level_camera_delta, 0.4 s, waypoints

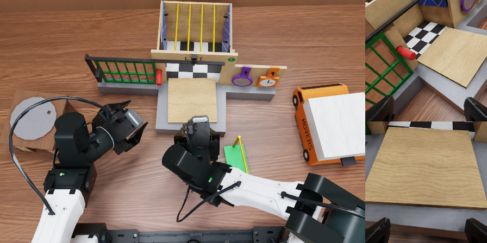R 32 813 256, -3 55 83, 100 -3 6, 68. L -121 718 267, 58 40 71, 63 32 -71, 60. Camera 893, 0 94 33, 100 0 0

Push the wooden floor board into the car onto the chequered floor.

R496499509507506503501 L490479501492513475501
